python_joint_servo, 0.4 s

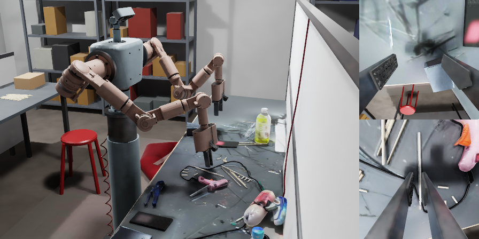R joints -43 103 63 -59 5 99 46, 525 -110 44, 17 -5 -98, -29 -96 0, 14. L joints -128 -107 85 -104 26 138 15, 431 417 132, 3 1 -100, -2 -100 -1, 82. Camera 950 -1675 861, -32 88 -34, 94 34 0
right.servo_j([-0.743, 1.793, 1.104, -1.028, 0.079, 1.736, 0.806])
right.gripper.move(0.014)
left.servo_j([-2.234, -1.869, 1.485, -1.816, 0.451, 2.403, 0.254])
left.gripper.move(0.082)

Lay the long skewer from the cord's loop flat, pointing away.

right.servo_j([-0.714, 1.775, 1.062, -0.997, 0.133, 1.717, 0.822])
